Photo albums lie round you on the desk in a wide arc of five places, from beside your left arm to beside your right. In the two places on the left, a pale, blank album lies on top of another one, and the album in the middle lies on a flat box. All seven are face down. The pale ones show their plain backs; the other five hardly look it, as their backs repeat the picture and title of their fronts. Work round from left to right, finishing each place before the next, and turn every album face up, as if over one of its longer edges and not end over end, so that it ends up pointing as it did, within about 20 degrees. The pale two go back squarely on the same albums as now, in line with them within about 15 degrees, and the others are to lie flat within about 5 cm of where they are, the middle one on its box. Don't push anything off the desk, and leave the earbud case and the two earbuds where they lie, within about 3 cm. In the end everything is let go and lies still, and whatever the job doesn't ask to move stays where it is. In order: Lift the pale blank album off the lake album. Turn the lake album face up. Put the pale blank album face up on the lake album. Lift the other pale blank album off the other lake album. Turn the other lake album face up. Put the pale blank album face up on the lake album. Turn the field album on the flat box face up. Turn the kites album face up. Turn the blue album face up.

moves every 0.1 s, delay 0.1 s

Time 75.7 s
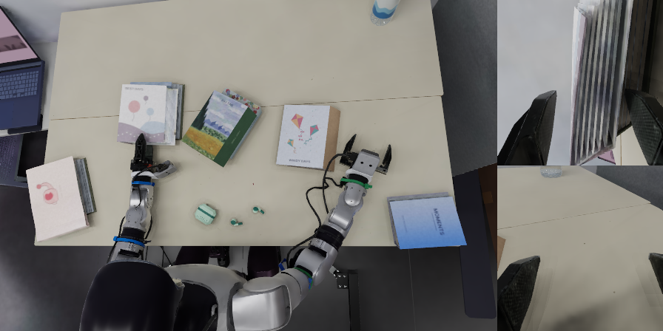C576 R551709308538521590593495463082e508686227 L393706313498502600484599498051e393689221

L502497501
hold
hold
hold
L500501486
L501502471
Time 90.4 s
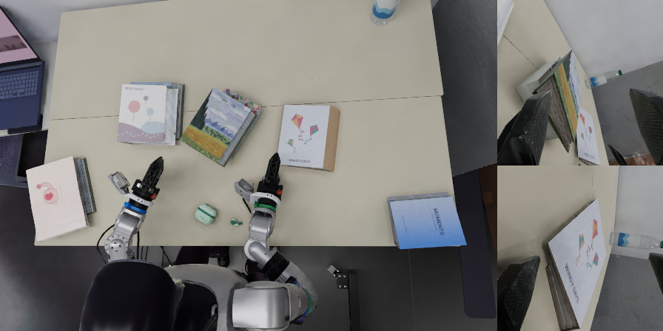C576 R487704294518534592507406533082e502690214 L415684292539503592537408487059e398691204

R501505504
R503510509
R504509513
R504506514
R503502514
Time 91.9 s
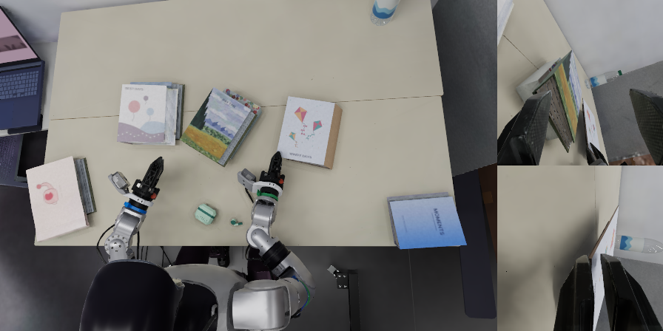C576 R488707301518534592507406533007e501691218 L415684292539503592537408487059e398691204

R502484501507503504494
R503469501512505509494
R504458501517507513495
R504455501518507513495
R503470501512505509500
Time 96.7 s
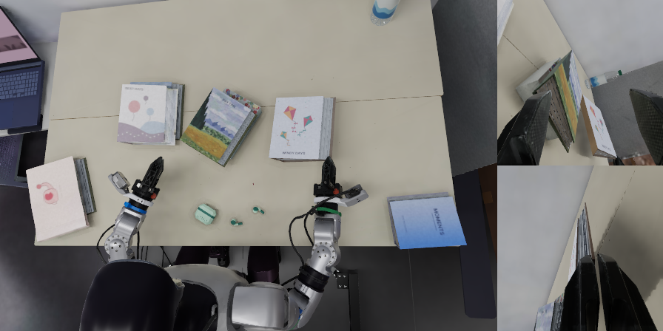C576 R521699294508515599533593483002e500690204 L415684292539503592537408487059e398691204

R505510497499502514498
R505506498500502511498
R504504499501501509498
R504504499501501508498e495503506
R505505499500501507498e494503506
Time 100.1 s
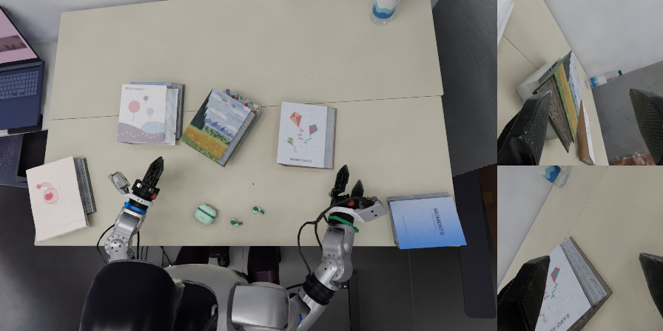C576 R536699284528531591556572459066e501689201 L415684292539503592537408487059e398691204

R520497491483506483500
R520499490481506484500
R520501489481506485500
R522502489481506485500
R523504488481506485500
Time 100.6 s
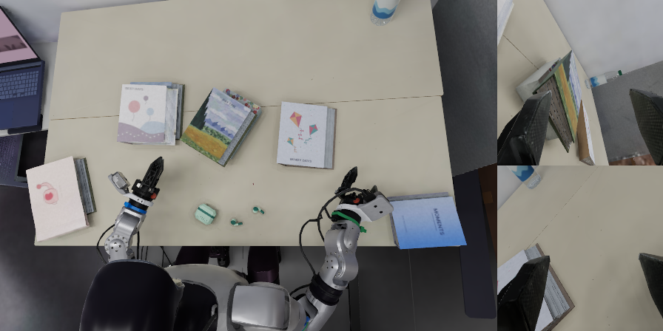C576 R544698281541542581567546442066e507686202 L415684292539503592537408487059e398691204

R524504488481507484500
R523505488481507484500
R523506488480508485500
R523506488480507485500
R523505488480507484500
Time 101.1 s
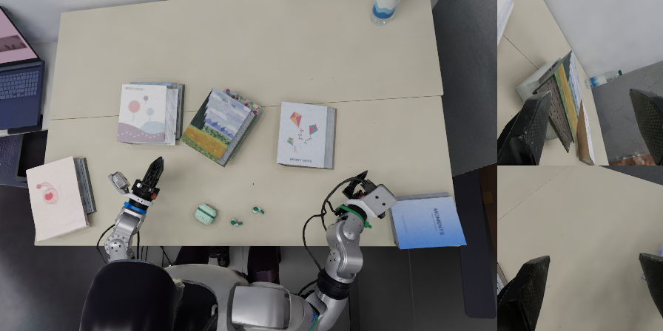C576 R551699278556551566570515430066e512683205 L415684292539503592537408487059e398691204

R523505487480507484500
R522504488481508484500
R523504488481508484500
R523503487481508483500
R524502487480508483500
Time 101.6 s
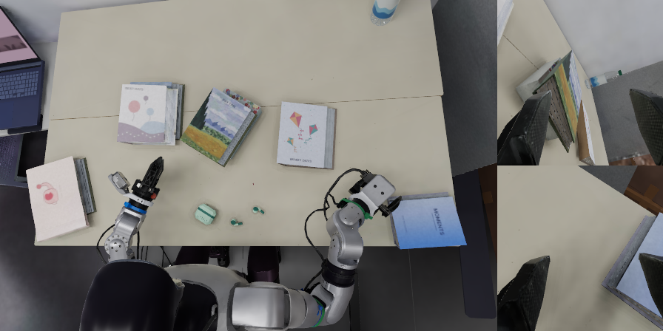C576 R558701275570553548565481426066e516681210 L415684292539503592537408487059e398691204

R523502487481507483500
R522501488482507484500
R520500488484507485500
R518498490487506487500
R514497491491504491500
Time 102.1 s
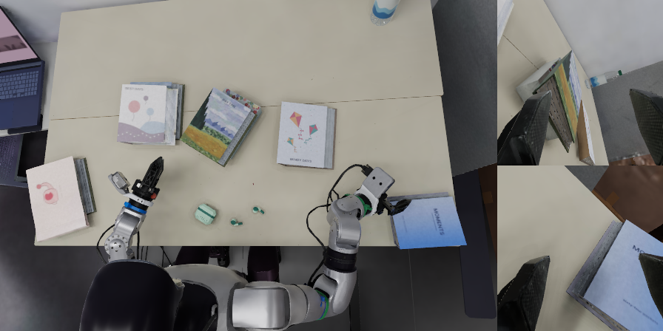C576 R564703273582548531554452431066e519680215 L415684292539503592537408487059e398691204

R513496492492504491500
R514495493492504490500
R515495493491505489500
R515495492491505489500
R512495493494504492500
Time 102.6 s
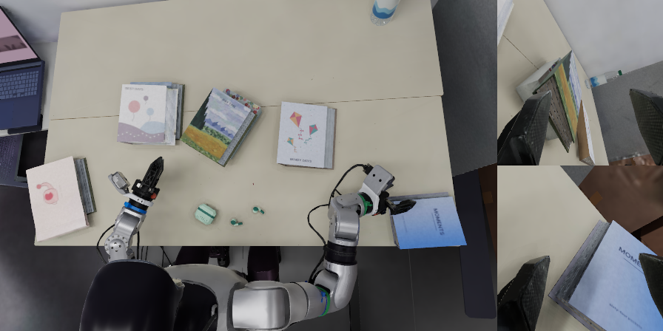C576 R567704271587543523547440436066e519679218 L415684292539503592537408487059e398691204

R510494494497503494500
R508492495499502495500
R508492496499502495500
R507492497500502495500
R507492497500502496500
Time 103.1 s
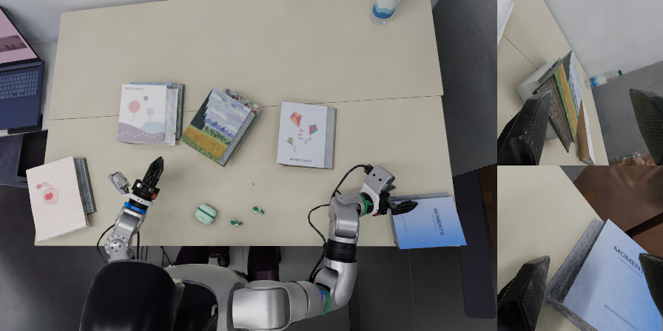C576 R568704270589541520544436438066e519679219 L415684292539503592537408487059e398691204

R506494497500502497500
R504496498
R503497498
R501498500
hold
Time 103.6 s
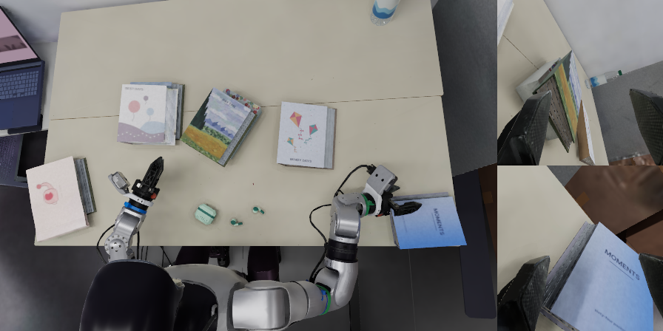C576 R570702270590539519541434437066e520679219 L415684292539503592537408487059e398691204

hold
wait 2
R504515499
R509529499
R508529499
R503519489500495500500
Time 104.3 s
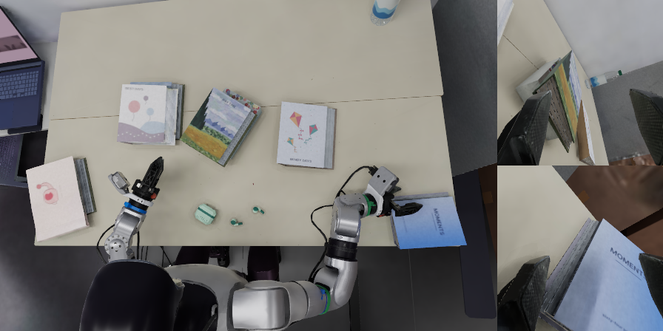C576 R572707269591538518540434437066e519679218 L415684292539503592537408487059e398691204

R498507480500489500500
R495502475501485500500
R494503474500485502500
R493503475501485503500
R494502473501486502500
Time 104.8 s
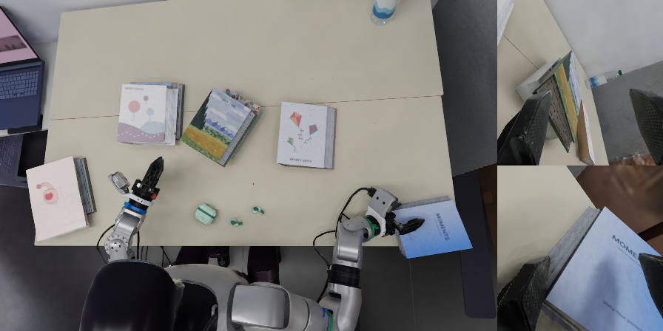C576 R573709259587537532549434443066e520675204 L415684292539503592537408487059e398691204

R488484479498489496500
R482466485496492491500
R483464481492491488500
R489470474489489488500
R495484465486488489500
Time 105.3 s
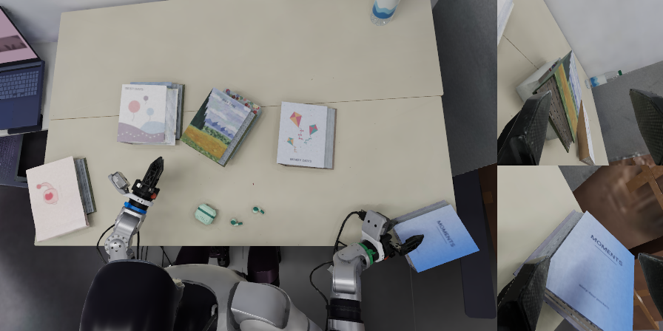C576 R568702251585533542551427455066e520667190 L415684292539503592537408487059e398691204

R498489466486487490500
R499494464486487490500
R500498463485486491500
R500511468485488490500
R499521473485490489500
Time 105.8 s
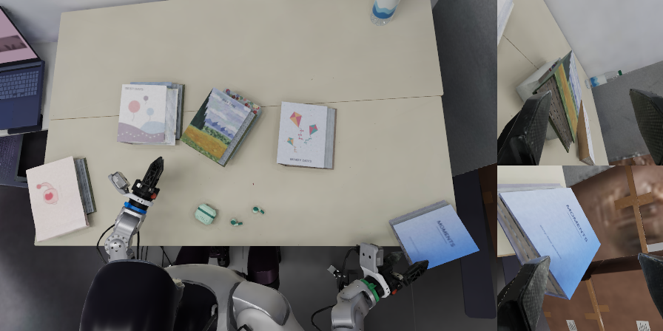C576 R568696234580528552542410485066e518651179 L415684292539503592537408487059e398691204

R499520481489495492500
R499521483490498493500
R499520487492500495500
R500522487492500495500
R500519486493501496500
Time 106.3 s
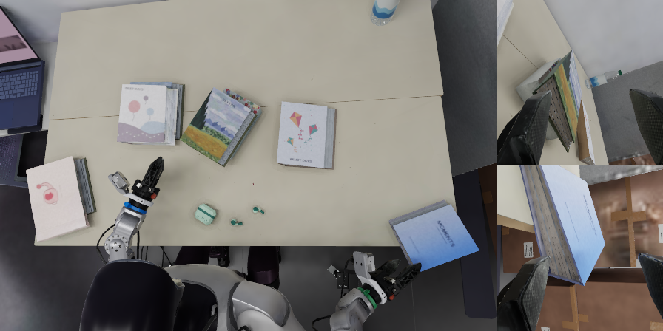C576 R567704232578525557531405498066e517654180 L415684292539503592537408487059e398691204

R500517486494501497500
R500515486494501498500
R500513487494501498500
R500513488495501498500
R500513488495502498500
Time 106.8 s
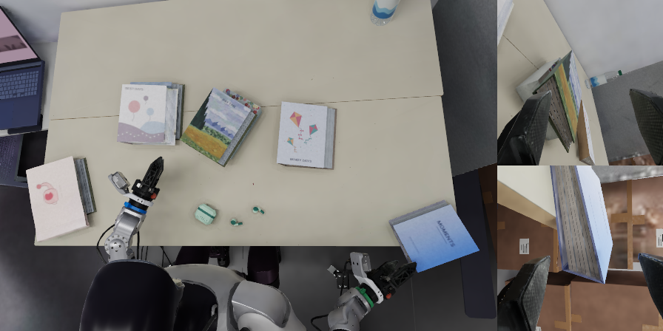C576 R567709232579523557526403503066e517659181 L415684292539503592537408487059e398691204

R500512487495502498500
R500508487496502499500
R500506488496502500500
R500504489497502501500
R499504489497502501500
